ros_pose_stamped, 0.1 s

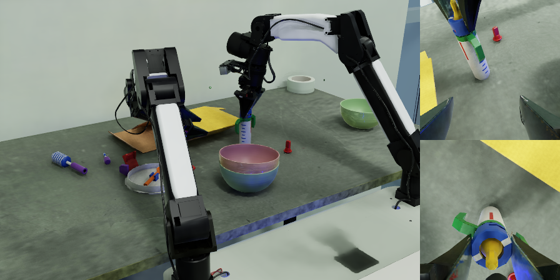R 438 -127 124, 15 10 -98, 58 -81 0, 33. L 442 20 109, -14 -90 -42, -94 25 -24, 60. Camera -640 667 592, 78 -49 -38, -53 -85 0
right_pose: {position: {x: 0.4377, y: -0.1271, z: 0.1239}, orientation: {x: -0.948, y: -0.306, z: -0.085, w: 0.026}}
right_gripper: {position: 0.0326}
left_pose: {position: {x: 0.4422, y: 0.0198, z: 0.1089}, orientation: {x: 0.459, y: -0.706, z: 0.403, w: 0.358}}
left_gripper: {position: 0.0598}

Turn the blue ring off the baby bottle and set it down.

right_pose: {position: {x: 0.4373, y: -0.1235, z: 0.1362}, orientation: {x: -0.945, y: -0.313, z: -0.094, w: 0.027}}
right_gripper: {position: 0.0000}
left_pose: {position: {x: 0.4422, y: 0.0198, z: 0.1088}, orientation: {x: 0.459, y: -0.707, z: 0.403, w: 0.358}}
